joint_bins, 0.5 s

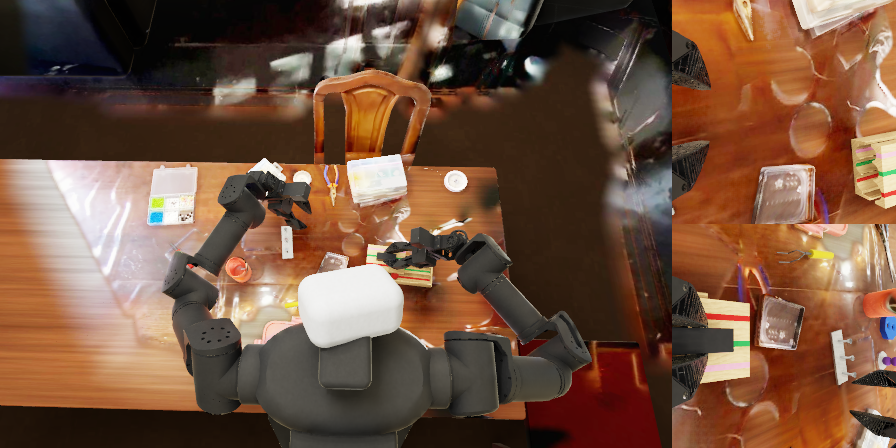R joints -6 -55 27 -116 -14 24 55, 350 -135 102, 8 70 -71, 99 -11 0, 22. L joints -41 32 -43 -78 -14 14 -82, 478 121 87, -12 -49 -87, -97 22 0, 44. Camera -5 8 1345, 35 1 -94, 2 -100 -1

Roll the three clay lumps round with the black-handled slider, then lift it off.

132 160 99 149 132 155 95 0 128 128 128 128 128 128 128 123
